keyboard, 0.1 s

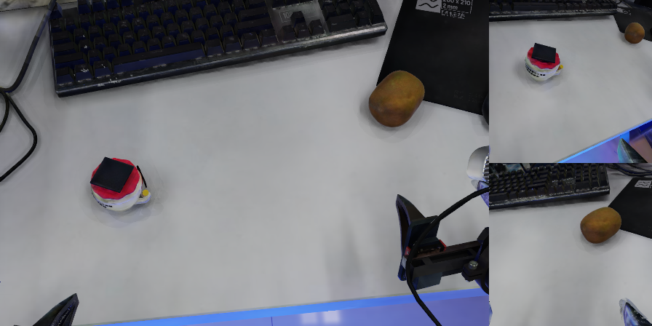R 189 514 303, -31 38 87, 95 15 27, 83. L -185 514 205, 43 39 81, 90 -30 -33, 83. Camera 624, 0 83 55, 100 0 0

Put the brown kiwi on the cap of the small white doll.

R> a2 f1 w14 k5 e4
